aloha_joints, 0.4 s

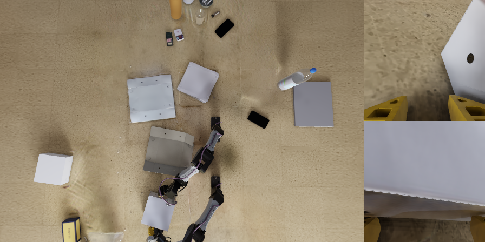R joints 52 135 92 11 -1 -37, 385 265 45, 51 67 -55, 84 -23 50, 75. L joints 44 149 114 -33 63 46, 484 503 23, 75 -52 -42, -42 -86 31, 35. Camera 264 -196 1237, 0 -8 -100, -100 -1 0
[0.776, 2.604, 1.982, -0.569, 1.105, 0.805, 0.38, 0.905, 2.365, 1.598, 0.187, -0.015, -0.640, 0.80]

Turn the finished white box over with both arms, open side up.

[0.775, 2.395, 1.783, -0.611, 1.166, 0.704, 0.38, 0.870, 2.301, 1.604, 0.161, -0.192, -0.603, 0.79]
